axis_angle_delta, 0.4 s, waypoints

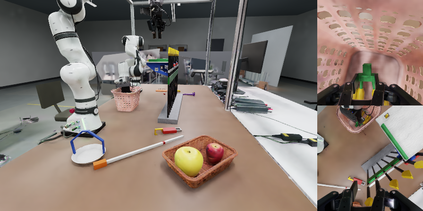R 395 -264 574, 3 4 -100, 63 78 5, 40. L 104 -117 64, 13 -22 -97, -98 -20 -9, 37. Camera 556 -1301 454, -14 94 -32, 99 14 0

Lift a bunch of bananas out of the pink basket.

right position: 0.0 0.0 0.0; gripper: 4.0
left position: 0.4 -1.6 -2.0; rotation: -0.78 -0.63 0.01 1.6; gripper: 3.8
